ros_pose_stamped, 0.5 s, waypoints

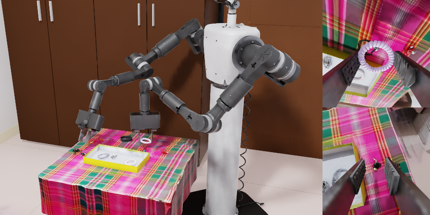R 768 -63 82, 42 31 -85, 59 -81 0, 31. L 471 27 76, -1 0 -100, -96 29 1, 54. Camera 989 1678 878, -32 -88 -34, -94 34 0
right_pose: {position: {x: 0.7683, y: -0.0633, z: 0.0825}, orientation: {x: -0.914, y: -0.299, z: -0.260, w: 0.085}}
right_gripper: {position: 0.0311}
left_pose: {position: {x: 0.4706, y: 0.0267, z: 0.0763}, orientation: {x: 0.596, y: -0.803, z: -0.004, w: 0.005}}
left_gripper: {position: 0.0540}

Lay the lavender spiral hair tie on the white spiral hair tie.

right_pose: {position: {x: 0.7681, y: -0.0632, z: 0.0823}, orientation: {x: -0.915, y: -0.299, z: -0.259, w: 0.085}}
left_pose: {position: {x: 0.5454, y: 0.0844, z: 0.0681}, orientation: {x: 0.789, y: -0.615, z: -0.009, w: -0.002}}
left_gripper: {position: 0.0485}
